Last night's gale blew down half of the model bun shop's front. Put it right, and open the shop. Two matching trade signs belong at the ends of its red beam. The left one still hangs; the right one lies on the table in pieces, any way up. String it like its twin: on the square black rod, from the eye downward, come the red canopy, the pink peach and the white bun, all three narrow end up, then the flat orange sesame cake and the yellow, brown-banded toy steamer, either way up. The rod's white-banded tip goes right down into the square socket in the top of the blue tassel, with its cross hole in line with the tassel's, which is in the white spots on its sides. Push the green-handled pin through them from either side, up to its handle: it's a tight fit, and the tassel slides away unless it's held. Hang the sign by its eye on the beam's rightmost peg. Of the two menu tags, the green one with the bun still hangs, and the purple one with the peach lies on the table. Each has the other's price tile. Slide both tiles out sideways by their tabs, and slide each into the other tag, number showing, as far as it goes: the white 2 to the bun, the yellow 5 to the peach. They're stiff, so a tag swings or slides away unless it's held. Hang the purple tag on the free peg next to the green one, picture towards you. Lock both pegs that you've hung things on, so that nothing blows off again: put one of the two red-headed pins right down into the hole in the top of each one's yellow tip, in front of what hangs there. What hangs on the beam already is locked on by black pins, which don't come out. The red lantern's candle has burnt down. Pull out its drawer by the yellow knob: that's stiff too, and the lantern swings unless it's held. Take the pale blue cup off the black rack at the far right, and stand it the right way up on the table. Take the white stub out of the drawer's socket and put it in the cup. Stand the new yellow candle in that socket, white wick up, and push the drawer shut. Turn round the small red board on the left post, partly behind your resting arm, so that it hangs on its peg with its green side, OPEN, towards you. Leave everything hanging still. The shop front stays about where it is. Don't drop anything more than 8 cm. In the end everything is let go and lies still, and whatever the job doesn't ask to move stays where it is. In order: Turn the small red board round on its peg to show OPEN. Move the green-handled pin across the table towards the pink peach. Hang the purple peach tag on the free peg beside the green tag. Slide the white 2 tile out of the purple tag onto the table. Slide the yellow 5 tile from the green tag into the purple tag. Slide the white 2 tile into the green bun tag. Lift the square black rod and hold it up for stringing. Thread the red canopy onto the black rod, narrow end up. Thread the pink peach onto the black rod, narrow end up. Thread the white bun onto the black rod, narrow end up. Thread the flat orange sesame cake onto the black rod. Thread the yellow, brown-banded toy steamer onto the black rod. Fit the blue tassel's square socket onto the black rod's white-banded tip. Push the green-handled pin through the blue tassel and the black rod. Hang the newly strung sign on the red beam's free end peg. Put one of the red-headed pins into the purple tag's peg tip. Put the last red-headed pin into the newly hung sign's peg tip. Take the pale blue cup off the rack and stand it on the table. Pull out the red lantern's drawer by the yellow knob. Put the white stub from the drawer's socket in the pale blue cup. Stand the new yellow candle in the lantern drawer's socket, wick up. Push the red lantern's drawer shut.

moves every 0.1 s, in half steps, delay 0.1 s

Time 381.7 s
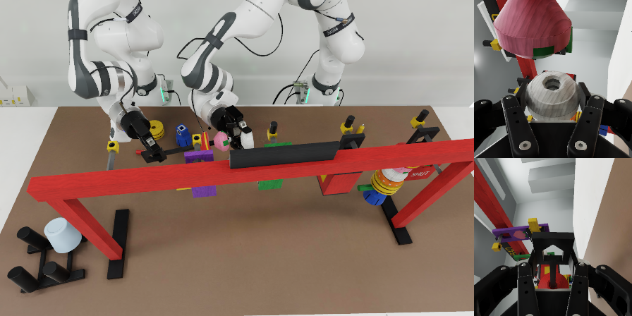C554 R454661369562496422512599504046e405579502 L515657378552471420487404526061e553605494

L488462500496492492490
L498460504496492494490
L502460506496492494490
L506462506496492496490
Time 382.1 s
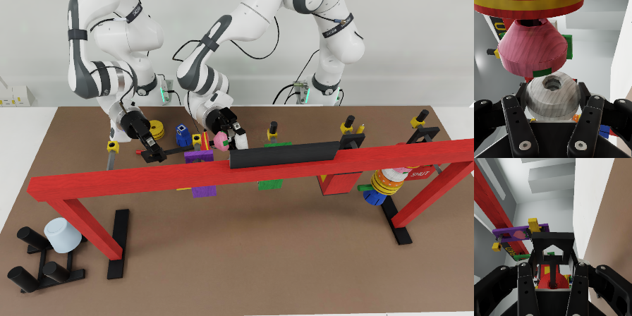C554 R454661369562496422512599504046e405579502 L512657377552469420485405526061e550608494

L506462506496492496490
L506462506496492496490
L504468504498494496490
L504478504
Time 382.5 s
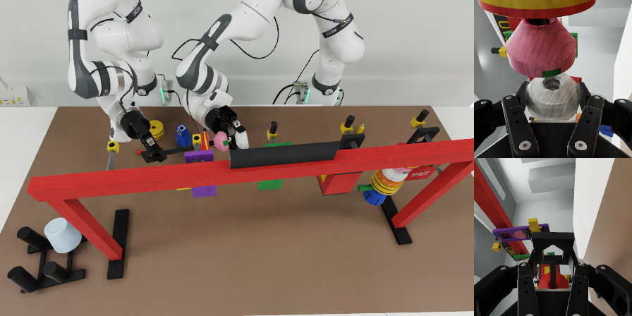C554 R454661368562496422512599504046e405579502 L512655378553468422483405527061e550608494

L504488502
L504494504
L502496504
L502498504
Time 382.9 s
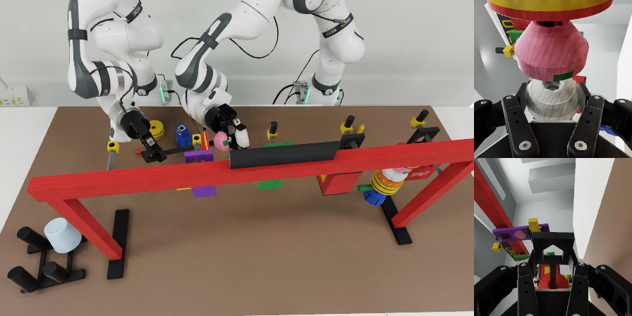C554 R454661368562496422512599504046e405579502 L512653377554467422481406528061e550608494

L502500504
L504502504
L504502502
L506502502
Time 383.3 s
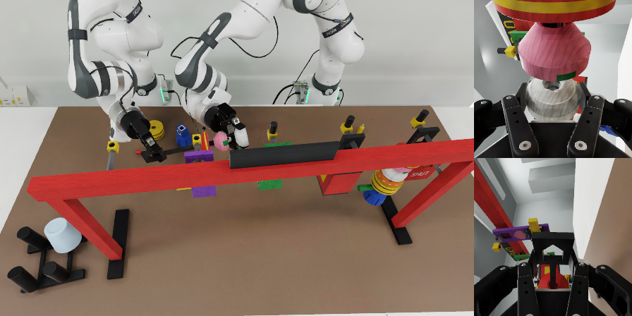C554 R454661368562496422512599504046e405579502 L512652378553466422481406528061e550608494

L506502502
L506502502
L504502502
L504500502
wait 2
